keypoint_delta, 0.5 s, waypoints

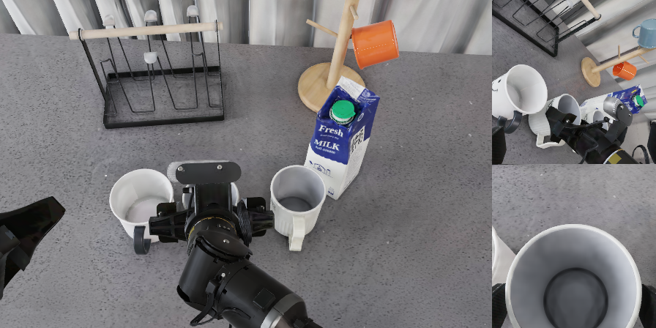R -50 594 301, -9 72 69, 100 4 9, 90. L -217 432 190, 42 41 81, 60 -80 9, 99. Camera 683, 0 85 53, 100 0 0

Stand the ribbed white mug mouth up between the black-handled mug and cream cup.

R513431441505498511514490505 L500500500503496500497503500
